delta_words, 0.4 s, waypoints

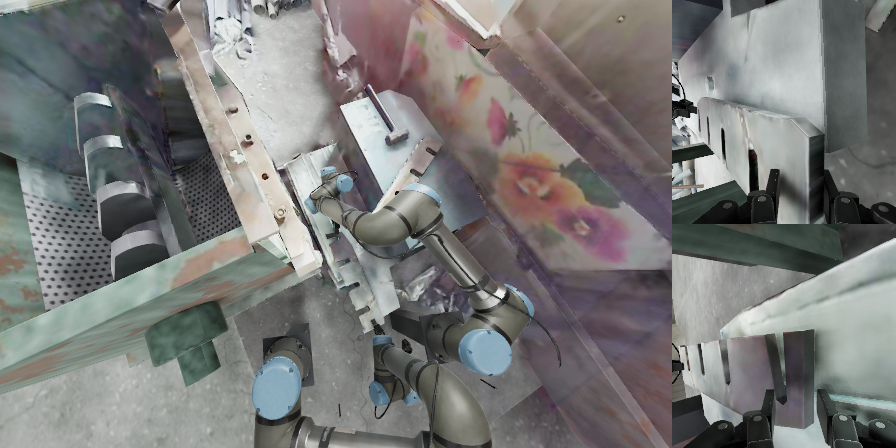R 73 1166 294, 14 64 -76, -13 77 62, 37. L 250 1164 -156, -29 62 73, 24 78 -58, 35. Camera 895, 6 96 27, 100 -6 0

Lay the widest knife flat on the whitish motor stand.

R right 1 tipaway 0 close 1 L right 2 up 3 away 2 tipaway 0 open 13
